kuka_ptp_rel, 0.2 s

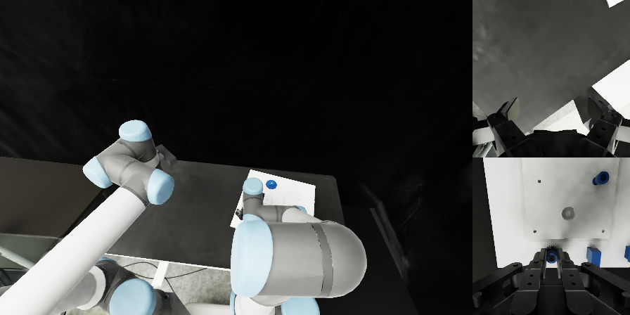R joints -179 -88 139 -141 -90 17, 359 -108 38, 0 0 -100, -27 -96 0, 13. L joints -204 -117 115 -90 -89 18, 336 247 307, 3 0 -100, -68 -74 -2, 85. Camera -127 -43 964, 70 1 -71, 3 -100 3

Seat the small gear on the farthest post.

R: PTP_REL {A1 0.02, A2 -0.37, A3 -0.15, A4 0.50, A5 0.00, A6 0.02}
R: GRIP(0.3)
